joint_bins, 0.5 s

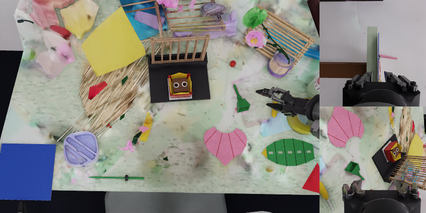R joints 38 -3 -98 100 -31 34 -10, 453 -335 180, 47 54 -70, 41 58 71, 77. L joints 95 -65 -43 -50 -103 22 69, 214 502 2, 100 5 0, 0 0 100, 30. Camera 124 37 1326, 28 -3 -96, -11 -99 0

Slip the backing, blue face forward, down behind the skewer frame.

128 128 128 128 128 128 128 223 125 128 128 126 127 128 123 86
